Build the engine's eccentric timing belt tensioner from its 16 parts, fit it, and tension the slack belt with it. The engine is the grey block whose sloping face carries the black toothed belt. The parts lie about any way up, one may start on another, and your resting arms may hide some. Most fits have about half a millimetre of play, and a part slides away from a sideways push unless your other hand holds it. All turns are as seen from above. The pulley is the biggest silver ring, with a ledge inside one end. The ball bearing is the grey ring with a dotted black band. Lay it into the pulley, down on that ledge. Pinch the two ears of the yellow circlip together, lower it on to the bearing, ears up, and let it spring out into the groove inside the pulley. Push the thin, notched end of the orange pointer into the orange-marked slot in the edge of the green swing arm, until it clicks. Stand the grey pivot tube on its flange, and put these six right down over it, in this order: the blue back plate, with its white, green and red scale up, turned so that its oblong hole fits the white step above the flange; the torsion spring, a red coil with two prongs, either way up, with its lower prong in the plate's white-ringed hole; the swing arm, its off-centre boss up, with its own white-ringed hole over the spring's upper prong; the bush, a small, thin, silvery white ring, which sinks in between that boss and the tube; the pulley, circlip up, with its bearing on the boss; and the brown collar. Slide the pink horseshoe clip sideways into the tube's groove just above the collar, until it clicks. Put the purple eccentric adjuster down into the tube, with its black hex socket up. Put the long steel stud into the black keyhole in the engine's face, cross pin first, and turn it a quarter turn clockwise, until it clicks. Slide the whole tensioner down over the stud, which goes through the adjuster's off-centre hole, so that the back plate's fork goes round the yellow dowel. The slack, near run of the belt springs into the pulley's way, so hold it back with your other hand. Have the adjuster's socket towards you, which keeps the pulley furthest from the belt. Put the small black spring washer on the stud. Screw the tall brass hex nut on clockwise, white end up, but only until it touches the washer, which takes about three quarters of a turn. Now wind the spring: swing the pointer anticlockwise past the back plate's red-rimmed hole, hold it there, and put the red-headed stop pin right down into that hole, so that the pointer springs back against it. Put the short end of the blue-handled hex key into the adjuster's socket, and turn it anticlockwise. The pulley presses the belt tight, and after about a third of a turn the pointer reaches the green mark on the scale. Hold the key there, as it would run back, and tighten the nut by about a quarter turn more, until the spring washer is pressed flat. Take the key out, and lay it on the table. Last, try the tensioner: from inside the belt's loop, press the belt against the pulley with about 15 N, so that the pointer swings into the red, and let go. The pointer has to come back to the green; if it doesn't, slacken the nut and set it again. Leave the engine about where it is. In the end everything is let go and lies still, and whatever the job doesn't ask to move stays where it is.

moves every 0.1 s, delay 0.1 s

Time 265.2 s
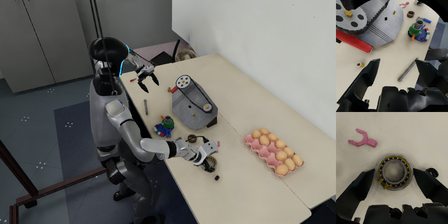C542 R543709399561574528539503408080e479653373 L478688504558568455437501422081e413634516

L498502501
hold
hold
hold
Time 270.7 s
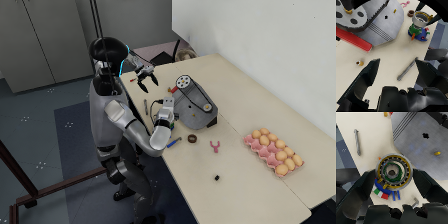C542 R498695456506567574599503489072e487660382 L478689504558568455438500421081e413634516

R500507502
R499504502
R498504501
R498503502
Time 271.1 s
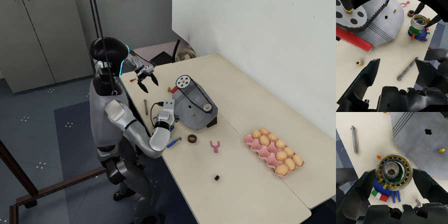C542 R498698456507567573599502488072e486661382 L478689504558568455438500421081e413634516

R498501502
R499500502
R499500502
R499500502
R499500502
R498499502
R498499502
R498499502
R498499502
R498499502
R498499502
R498499502
R498499502
R498499501
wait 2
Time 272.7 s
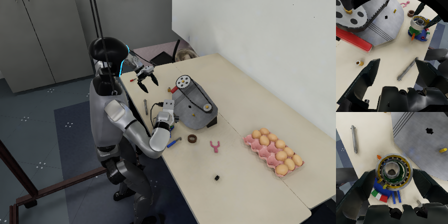C542 R498698457507567574599503489072e486662382 L478689504558568455438500421081e413634516

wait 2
R500502501
R500503501
R501504501
R502504501499500501490
R501504501
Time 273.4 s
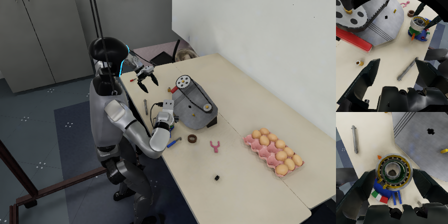C542 R498699457506567574599503489072e486662383 L478689504558568455438500421081e413634516

R501503502
R501502502498500500490
R501502501496500500490
R501502500494500500490
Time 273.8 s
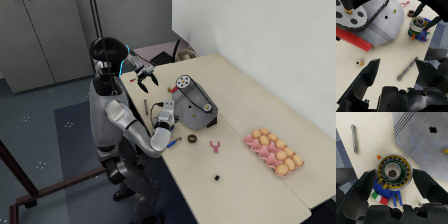C542 R498700458505569573599503490072e487663384 L478689504558568455438500421081e413634516

R500503500494500501490
R500503500494500501490
R500503500494501501490
R500504500496501501490
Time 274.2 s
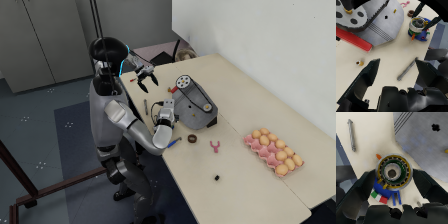C542 R498700458505573568599503490072e489663387 L478689504558568455438500421081e413634516

R500504499
R501503499
hold
hold
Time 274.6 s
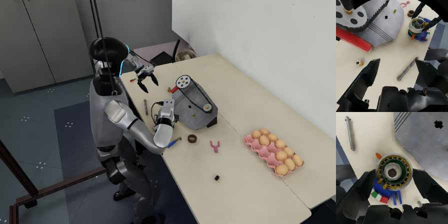C542 R498701458505574567599503489072e489663388 L478689504558568455438500421081e413634516

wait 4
R500502500
R500504500
R500505500
R500505500
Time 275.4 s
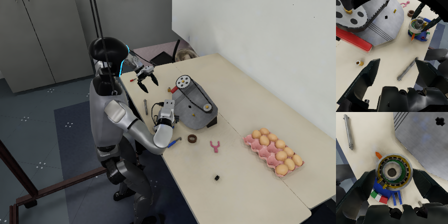C542 R498702458505575566599503489072e489663388 L478689504558568455438500421081e413634516

R499503501
R499502500
R499502499
R499502499
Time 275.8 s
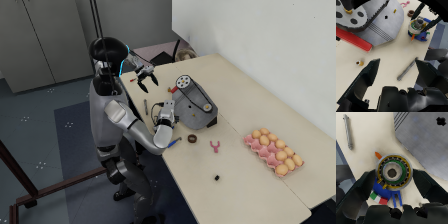C542 R498703458505574567599503489072e489663388 L478689504558568455438500421081e413634516

R499502499
R499502499
R499502499
R499502499
R499502499
R499502499
R499502499
R499502499
R499502499
R499502499
R499502499
R499502499
R499502499
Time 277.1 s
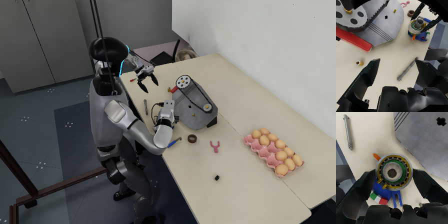C542 R498703458505574567599503489072e489664388 L478689504558568455438500421081e413634516

R500502499
R500502499
R500502499
R499502498
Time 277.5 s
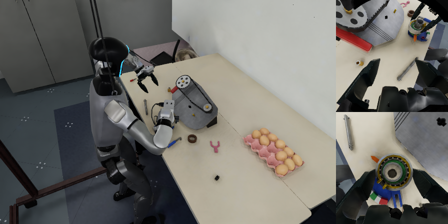C542 R498703458505574567599503489072e489664388 L478689504558568455438500421081e413634516

R499501499
R500502498498500500514
R500502498498500500510
R500501498499500500508
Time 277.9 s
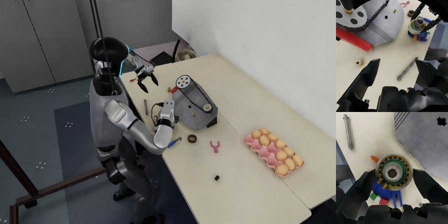C542 R498704458505575566599503489076e489664388 L478689504558568455438500421081e413634516

R501496503
R501496503
R501495502
R501495502
